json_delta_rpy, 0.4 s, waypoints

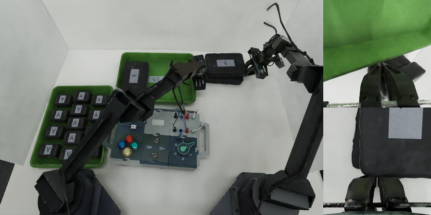R 528 -370 27, -3 29 -96, 100 4 -1, 0. L 516 -172 30, 41 -33 -85, 91 5 42, 0. Camera -3 0 746, 44 3 -90, 1 -100 -2

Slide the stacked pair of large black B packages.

{"right": {"position": {"x": 0.4, "y": 33.3, "z": 0.5}, "rotation": {"roll": 5.7, "pitch": 0.4, "yaw": 3.0}}, "left": {"position": {"x": -14.0, "y": -26.7, "z": 5.5}, "rotation": {"roll": -1.2, "pitch": -0.9, "yaw": -1.9}}}
